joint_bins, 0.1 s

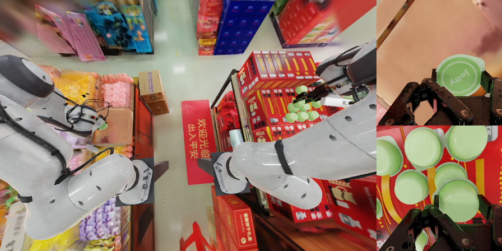R joints -37 31 -19 -111 15 140 -59, 350 -787 454, 0 0 -100, 15 99 0, 63. L joints 33 57 5 -118 -44 173 32, 354 623 191, 0 0 -100, -71 71 0, 67. Camera 75 2 1094, 25 -7 -97, -8 -100 5

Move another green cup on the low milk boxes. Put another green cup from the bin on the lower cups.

126 132 130 136 128 124 124 65 128 128 128 128 128 128 128 79
